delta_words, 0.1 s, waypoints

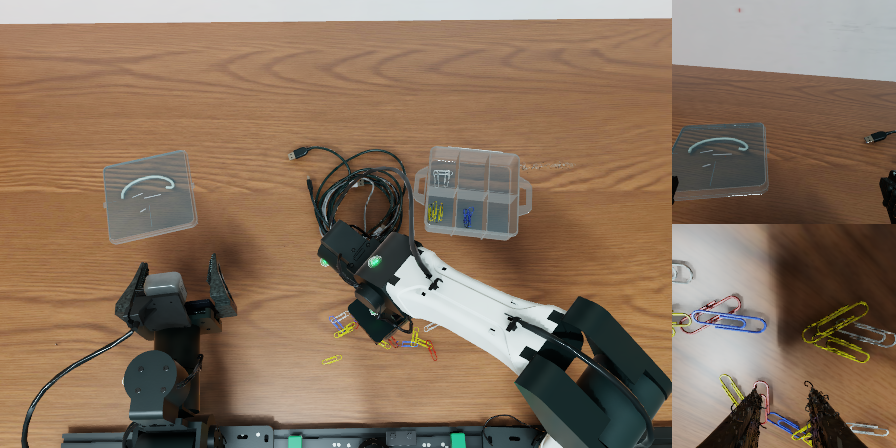R 49 857 155, 3 100 -4, 77 0 64, 17. L -238 731 200, -11 13 99, 99 -2 11, 86. Camera 897, -3 94 34, 100 3 0

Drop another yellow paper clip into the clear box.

R left 12 near 17 tipaway 1 ccw 9 tipleft 1 open 1 L right 0 tipaway 0
